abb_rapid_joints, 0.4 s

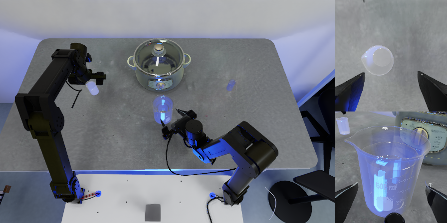R joints 38 97 21 60 2 -1, 320 -63 74, 77 57 -29, 59 -80 0, 87. L joints 2 120 107 -59 0 1, 475 303 100, 27 1 -96, -1 -100 -1, 69. Camera -90 -47 859, 48 -1 -87, 1 -100 1
T_ROB_R: MoveAbsJ [38.4,96.8,21.1,60.1,1.5,-1.2], vmax, fine, tool0;
T_ROB_R: g_MoveTo 87.1;
T_ROB_L: MoveAbsJ [2.2,120.3,106.8,-59.4,0.0,0.8], vmax, fine, tool0;
T_ROB_L: g_MoveTo 69.0;

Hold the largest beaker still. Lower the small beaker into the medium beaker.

T_ROB_R: MoveAbsJ [38.4,102.9,20.8,69.4,0.5,-1.5], vmax, fine, tool0;
T_ROB_R: g_MoveTo 88.2;
T_ROB_L: MoveAbsJ [3.8,124.9,114.3,-63.7,0.2,0.1], vmax, fine, tool0;
T_ROB_L: g_MoveTo 68.5;
